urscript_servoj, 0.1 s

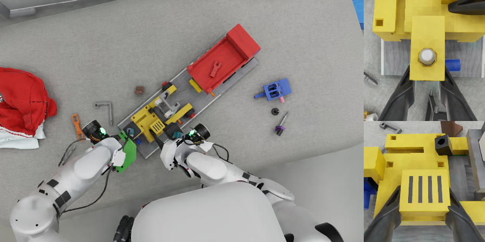R joints -24 -4 50 14 29 -20 15, 284 44 63, 73 49 -48, 46 -87 -19, 30. L joints -72 48 -104 -1 -64 -3 22, 275 112 67, 28 -46 -84, -88 -47 -3, 19. Camera 204 9 1023, 9 -3 -100, -22 -97 1
servoj([-0.4146, -0.0779, 0.8776, 0.2458, 0.5077, -0.3531, 0.2631]) # right
rq_move(70) # right
servoj([-1.2608, 0.8432, -1.8150, -0.0235, -1.1184, -0.0484, 0.3794]) # left
rq_move(139) # left

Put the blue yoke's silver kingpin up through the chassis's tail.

servoj([-0.4223, -0.0663, 0.8920, 0.2732, 0.4844, -0.3674, 0.2572]) # right
rq_move(255) # right
servoj([-1.2347, 0.8404, -1.8150, 0.0034, -1.1039, -0.0515, 0.3304]) # left
rq_move(255) # left
